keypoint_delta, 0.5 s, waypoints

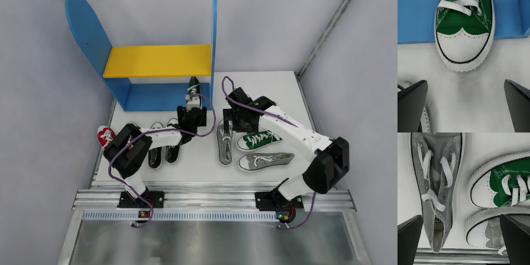R 154 714 385, -3 92 39, 100 2 3, 86. L -52 779 508, 1 44 90, 100 3 -2, 86. Camera 859, -2 88 47, 100 3 0

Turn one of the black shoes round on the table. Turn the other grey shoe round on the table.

R447532486509502512518496497 L404439431503604400495600415
